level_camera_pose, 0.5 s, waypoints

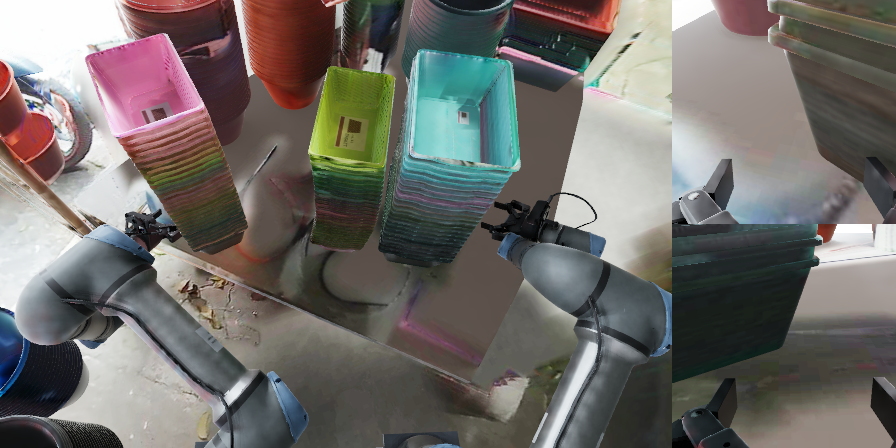R 499 1105 633, -75 36 56, 60 0 80, 88. L -504 1150 643, 30 45 84, 94 0 -34, 87. Camera 1188, 2 88 47, 100 -2 0
R625776408425536556560500580088 L374787411530545584594500466087

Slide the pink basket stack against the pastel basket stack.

R625776408426536557561500579088 L376786413534545583593499463087
